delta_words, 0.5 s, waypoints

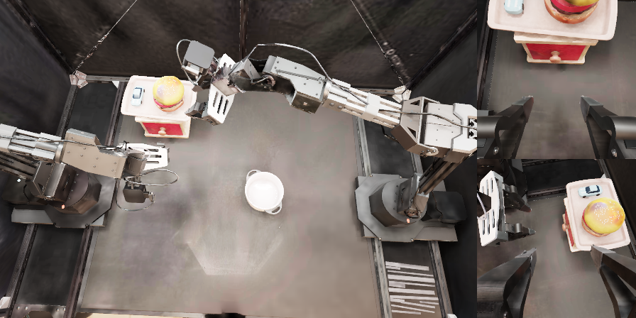R -98 553 364, -75 65 15, 19 0 98, 58. L -232 717 315, 2 86 50, 100 -1 -1, 58. Camera 871, 2 93 37, 100 -2 0

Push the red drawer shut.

done
